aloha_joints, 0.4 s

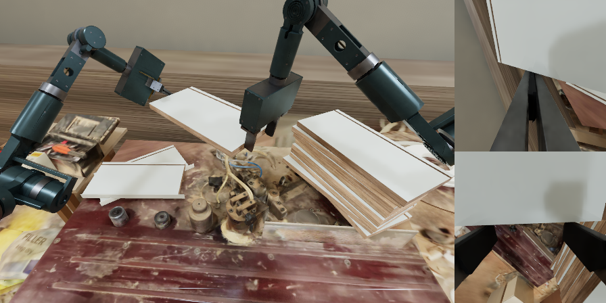R joints -3 88 40 -65 66 115 7, 554 -83 357, 10 11 -99, 73 -68 0, 80. L joints -155 -89 113 -63 -42 80 106, 810 208 358, 49 -53 -69, -51 47 -72, 0. Torso joints 56. Base. Camera 105 -1 684, 77 0 -64, 1 -100 0
[-2.701, -1.561, 1.968, -1.105, -0.728, 1.395, 1.853, 0.00, -0.054, 1.540, 0.691, -1.132, 1.155, 2.008, 0.125, 1.00, 0.056, 0.000, 0.000, 0.000]

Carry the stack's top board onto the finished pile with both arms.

[-2.701, -1.561, 1.968, -1.105, -0.728, 1.395, 1.853, 0.00, -0.054, 1.540, 0.691, -1.131, 1.155, 2.007, 0.125, 1.00, 0.056, 0.000, 0.020, 0.032]
